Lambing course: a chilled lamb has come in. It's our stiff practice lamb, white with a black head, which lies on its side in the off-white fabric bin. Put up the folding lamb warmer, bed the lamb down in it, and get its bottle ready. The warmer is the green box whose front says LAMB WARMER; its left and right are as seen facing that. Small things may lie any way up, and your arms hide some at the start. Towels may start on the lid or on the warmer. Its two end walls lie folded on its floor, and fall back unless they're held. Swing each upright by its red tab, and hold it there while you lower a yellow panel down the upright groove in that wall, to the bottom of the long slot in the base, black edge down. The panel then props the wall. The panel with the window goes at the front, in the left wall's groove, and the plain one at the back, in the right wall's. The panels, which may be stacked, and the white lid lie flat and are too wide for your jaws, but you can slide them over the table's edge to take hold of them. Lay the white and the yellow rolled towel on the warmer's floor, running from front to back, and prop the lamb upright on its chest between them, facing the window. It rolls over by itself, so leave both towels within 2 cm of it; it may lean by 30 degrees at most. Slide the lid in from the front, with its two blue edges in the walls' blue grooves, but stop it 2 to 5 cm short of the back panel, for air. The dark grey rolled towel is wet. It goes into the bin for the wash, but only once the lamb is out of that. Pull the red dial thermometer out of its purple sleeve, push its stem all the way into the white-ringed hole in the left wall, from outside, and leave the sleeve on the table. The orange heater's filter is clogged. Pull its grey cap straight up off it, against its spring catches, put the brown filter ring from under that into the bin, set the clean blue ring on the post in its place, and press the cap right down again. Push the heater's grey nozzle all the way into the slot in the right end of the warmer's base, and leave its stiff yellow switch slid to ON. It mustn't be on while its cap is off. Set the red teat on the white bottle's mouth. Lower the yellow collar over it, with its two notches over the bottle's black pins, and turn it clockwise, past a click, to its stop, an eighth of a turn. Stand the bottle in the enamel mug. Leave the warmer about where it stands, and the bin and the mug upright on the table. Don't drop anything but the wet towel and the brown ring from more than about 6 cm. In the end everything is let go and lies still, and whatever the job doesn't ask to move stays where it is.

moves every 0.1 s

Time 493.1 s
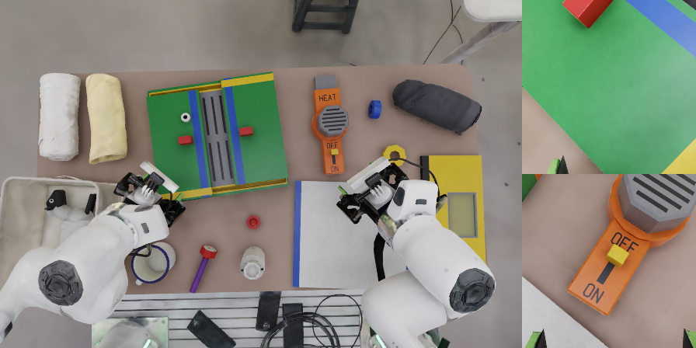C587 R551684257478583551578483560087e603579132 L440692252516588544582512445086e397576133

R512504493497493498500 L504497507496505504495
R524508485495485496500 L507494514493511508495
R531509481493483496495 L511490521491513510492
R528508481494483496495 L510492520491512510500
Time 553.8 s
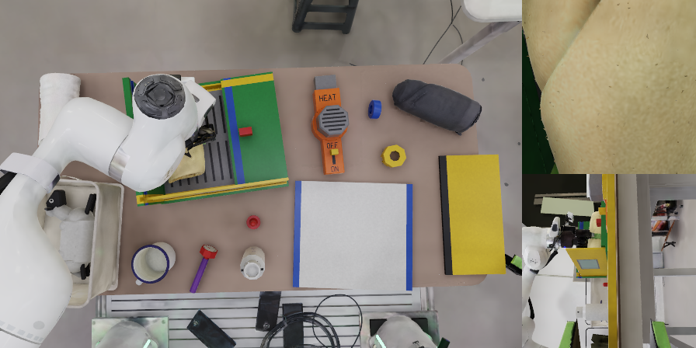C587 R656712205414500552500600500050e653615181 L450695277486599498598514515081e409590177

R483499512 L500486499
R485499510 L500471500
R487501508 L501465500
R492501505499500500460 L501467499
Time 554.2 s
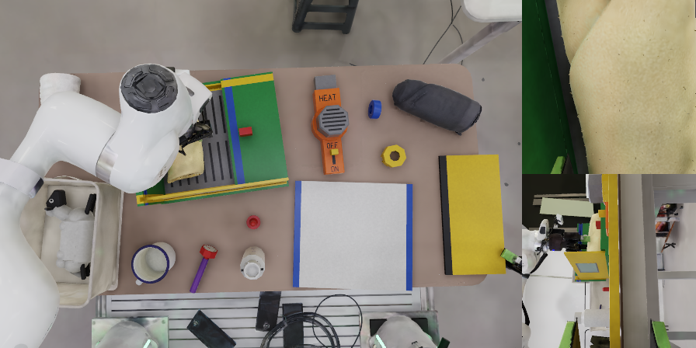C587 R650711209415500552500600500048e650612182 L450684277485599499598515515081e409588174

R498501502500500500460 L502471499
R501500500500500500460 L501470500
R501501500500500500463 L500467499
R500501500500500500472 L501468500
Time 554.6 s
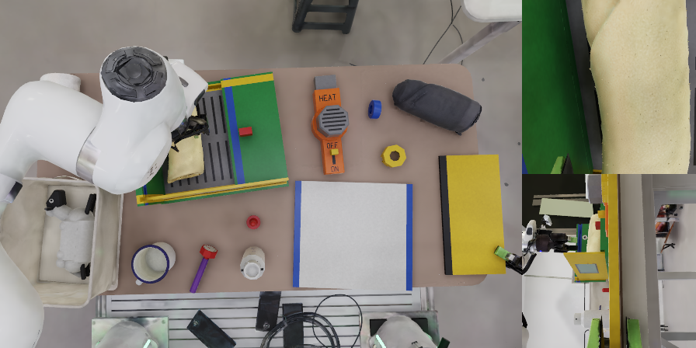C587 R650711209415500552500600500014e649612182 L451671277486599498598515515081e409587172

R500501500500500500482 L501471500
R501501500500500500491 L501468500
R501500500500500500493 L501468499
R501500500500500500493 L501469500
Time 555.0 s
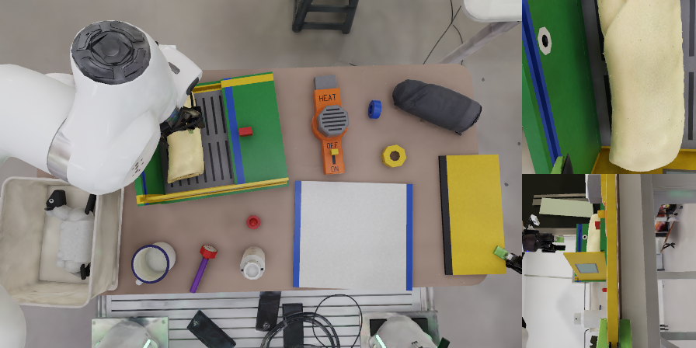C587 R650711209415500552500600500008e649612182 L451657277486599498598514515081e409587171

R500500500500500500493 L500484500
hold
L501505501
L501501501
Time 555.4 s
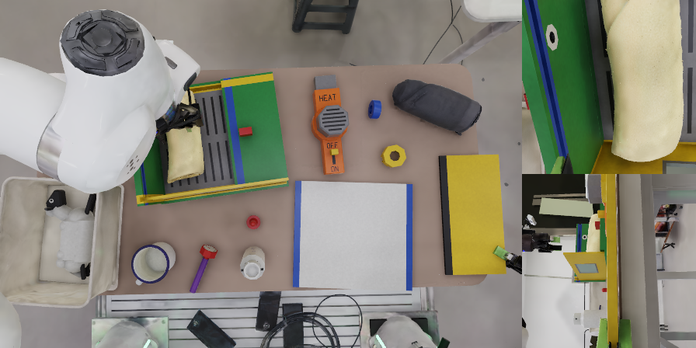C587 R650711209415500552500600500008e649611181 L451655277486599498598514515081e409587171

R500486500
R500475500
R500469499
R499481499
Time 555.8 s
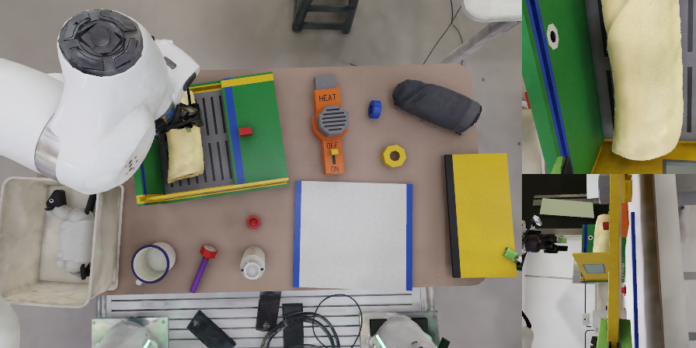C587 R651703209415501552501600500008e646606178 L451655277486599498598514515081e409587171

R497489499
R497489500
R499484500
R500485500
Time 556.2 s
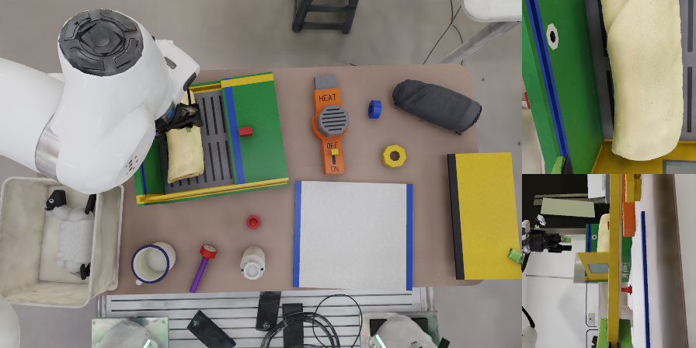C587 R651699210415501552501600500008e644603176 L451655277486599498598514515081e409587171

R498489499
R497491500
R498490500
R500489500
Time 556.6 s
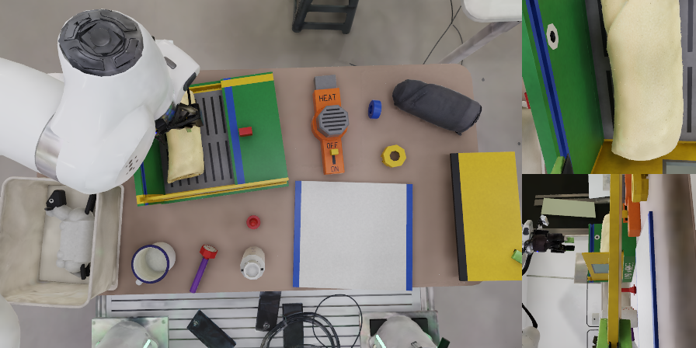C587 R651696210415501552501600500008e643601174 L451655277486599498598514515081e409587171

R499491499
R498494499
R498497499
R499498500
